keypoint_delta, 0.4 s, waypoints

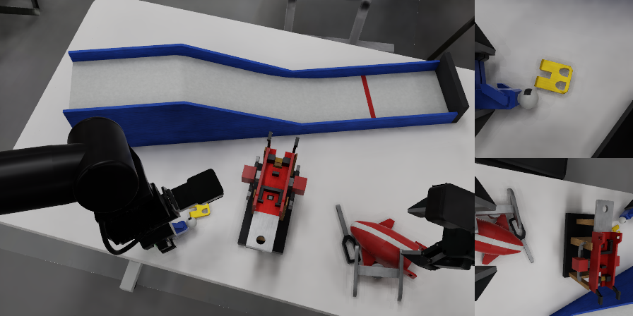R 269 695 218, -45 86 25, 25 -15 96, 59. L -139 830 273, 1 98 21, 44 19 -88, 54. Camera 853, 0 90 44, 100 0 0

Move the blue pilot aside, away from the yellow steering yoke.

R500500500499501496501499505 L460458514484491537520506465
